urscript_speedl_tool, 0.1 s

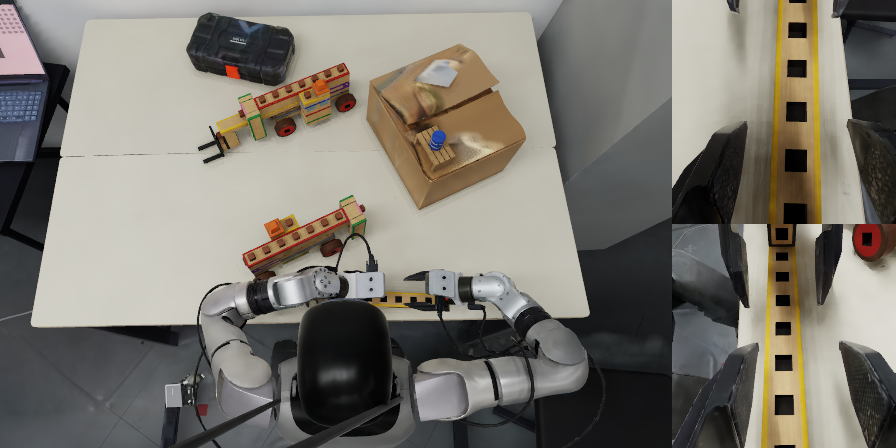R 139 967 180, -86 50 5, 5 -2 100, 46. L 71 992 174, 70 71 -3, -2 -2 -100, 57. Camera 1034, -1 95 32, 100 1 0

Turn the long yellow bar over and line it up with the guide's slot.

speedl(in_tool([0.000, 0.000, 0.000, 0.00, 0.00, 0.00]), a=5) # right
rq_move(110) # right
speedl(in_tool([-0.003, -0.001, -0.003, 0.00, 0.00, 0.00]), a=5) # left
rq_move(81) # left
